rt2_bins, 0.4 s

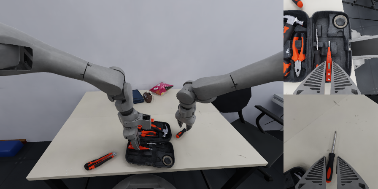R 382 -254 52, 26 -22 -94, -65 -76 0, 34. L 250 40 59, -2 -17 -98, -99 12 0, 15. Base. Camera -117 27 615, 85 -2 -53, -2 -100 0

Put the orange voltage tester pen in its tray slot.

0 129 128 115 128 128 128 181 128 128 122 128 128 128 238 128 128 128
